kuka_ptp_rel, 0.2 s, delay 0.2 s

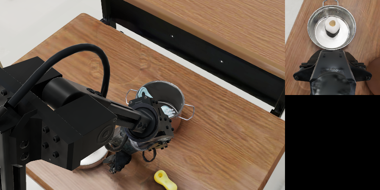R joints -5 16 38 40 53 -141, 245 62 28, -13 50 -85, 96 27 1, 38. Camera 26 -165 610, 49 37 -79, 61 -80 0

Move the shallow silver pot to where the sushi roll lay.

PTP_REL {A1 0.00, A2 0.03, A3 0.00, A4 0.12, A5 0.00, A6 -0.06}
GRIP(0.0)
